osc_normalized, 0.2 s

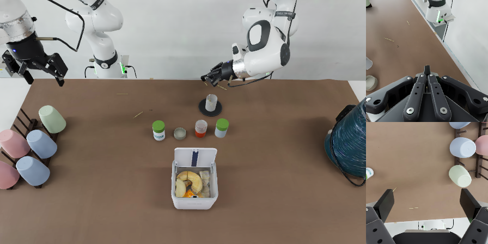R 541 -407 372, 1 0 -100, -9 -100 0, 88. L 298 86 168, -34 -68 -65, -91 42 4, 1. Camera 1058 -30 889, -59 3 -81, 1 100 2

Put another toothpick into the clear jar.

[0.000, 0.000, 0.000, 0.000, 0.000, 0.000, -1.00, 0.041, 0.098, -0.061, -0.161, 0.064, -0.006, 1.00]
